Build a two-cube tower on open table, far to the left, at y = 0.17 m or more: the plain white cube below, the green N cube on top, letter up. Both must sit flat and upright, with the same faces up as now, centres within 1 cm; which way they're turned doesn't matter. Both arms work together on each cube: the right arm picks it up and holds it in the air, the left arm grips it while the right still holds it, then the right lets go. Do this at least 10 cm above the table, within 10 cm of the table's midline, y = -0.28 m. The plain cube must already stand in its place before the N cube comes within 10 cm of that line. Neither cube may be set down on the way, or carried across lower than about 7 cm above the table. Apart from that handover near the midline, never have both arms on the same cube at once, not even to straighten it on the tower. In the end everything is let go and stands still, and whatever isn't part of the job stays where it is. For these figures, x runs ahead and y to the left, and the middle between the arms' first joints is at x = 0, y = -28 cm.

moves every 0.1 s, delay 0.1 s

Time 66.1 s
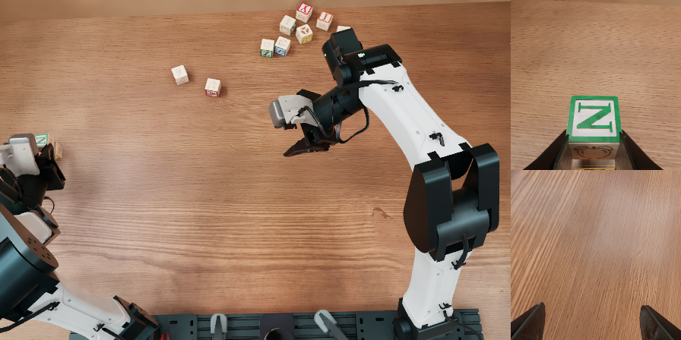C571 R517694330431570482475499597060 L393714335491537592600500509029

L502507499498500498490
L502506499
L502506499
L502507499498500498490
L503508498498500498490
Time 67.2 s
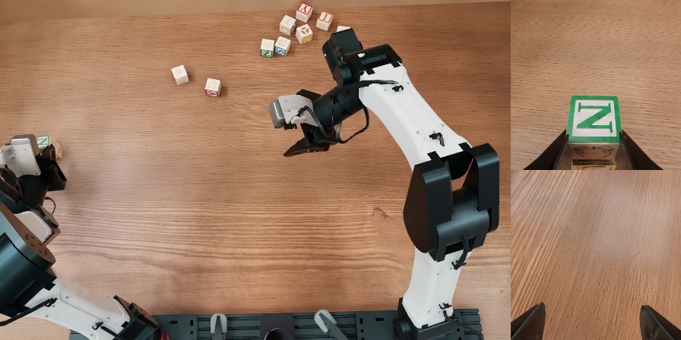C571 R517694330431570482475499597060 L393717335492539592600499509029

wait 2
L500500500500500500532
L500499500500500500532
L500499500500500500518
hold
L501496495
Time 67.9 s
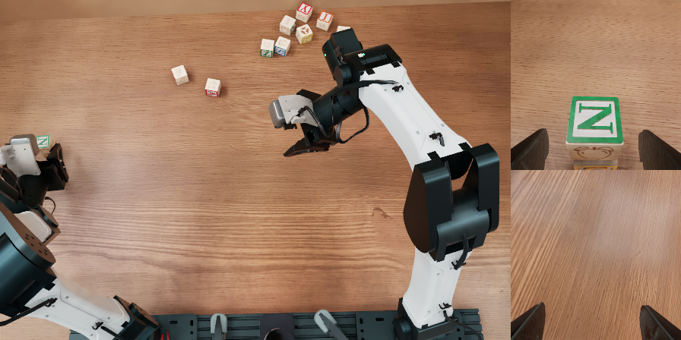C571 R517694330431570482475499597060 L393716335491539592600499509060

L501493491
L502486481
L505478472
L509474467
L512476466501504501500
L514483473501505501500
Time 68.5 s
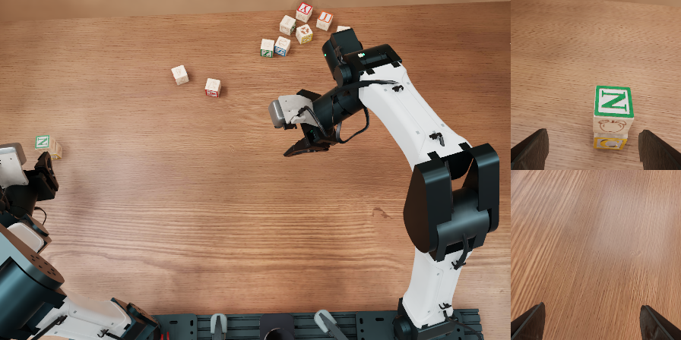C571 R517694330431570482475499597060 L390710327488539591599498514060

L514487479501505502500
L515494487500505501500
L515499491500505500500
L514501494500505500500
L513502495500504500500
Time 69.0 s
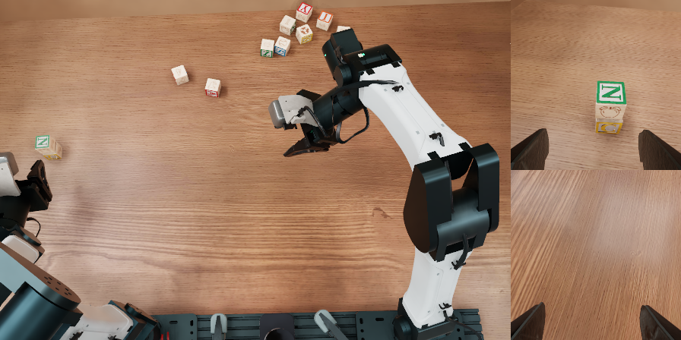C571 R517694330431570482475500597060 L390706322489539592599499513060

L512502495500503500500
L512502495500503500500
L509500497
L506499498
L503500499
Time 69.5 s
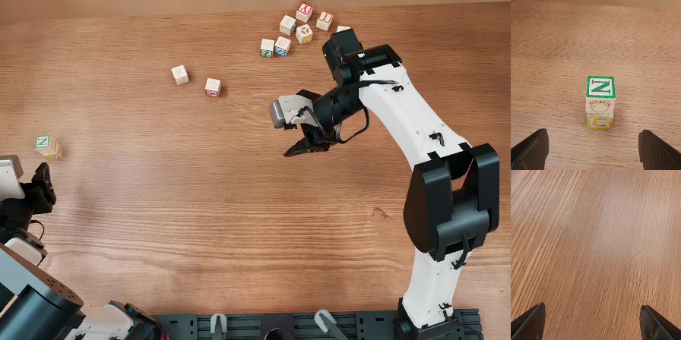C571 R517694330431570482475500597060 L393706321491538592599499510060

L502501499
hold
hold
hold
hold
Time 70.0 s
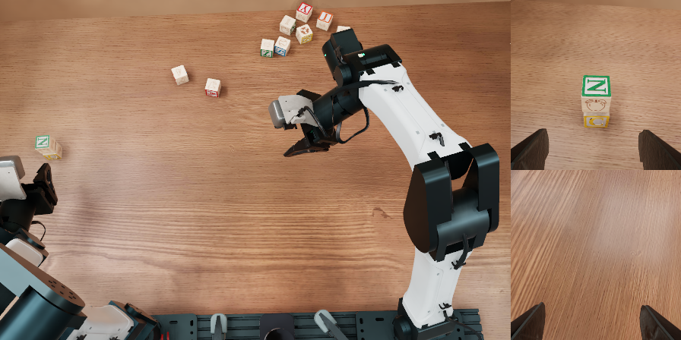C571 R517694330431570482475500597060 L394706321492538592600499509060

hold
hold
hold
hold
hold
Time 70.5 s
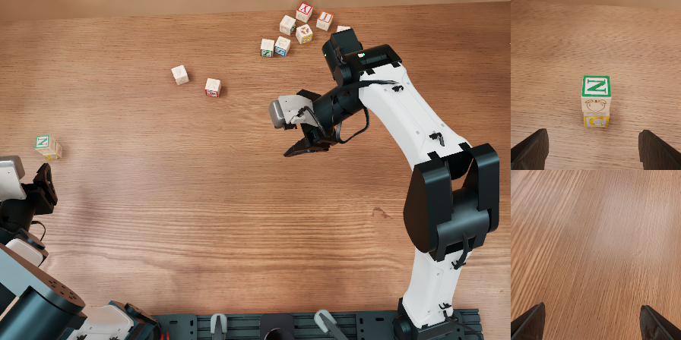C571 R517694330431570482475500597060 L394706321492538592600499509060

hold
hold
hold
hold
hold
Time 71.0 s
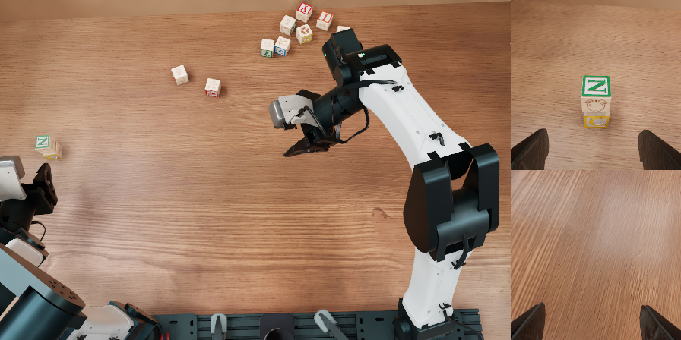C571 R517694330431570482475500597060 L394706321492538592600499509060

done
